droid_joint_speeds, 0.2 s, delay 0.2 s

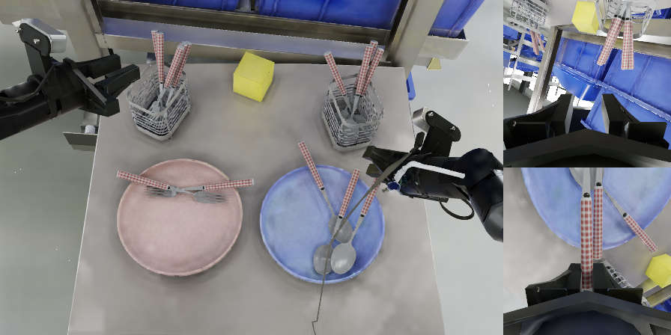R joints -3 94 -57 41 38 -10, 378 -230 76, 43 35 -83, 23 85 48, 11. L joints 5 96 -75 -80 49 81, 464 180 230, 65 -69 -31, 63 72 -29, 32. Camera -2 8 860, 44 -3 -90, 1 -100 3

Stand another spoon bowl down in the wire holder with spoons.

[-0.05, -0.15, -0.19, -0.20, -0.10, -0.01, 1.00, -0.10, -0.11, 0.08, 0.30, -0.13, -0.95, 0.61]
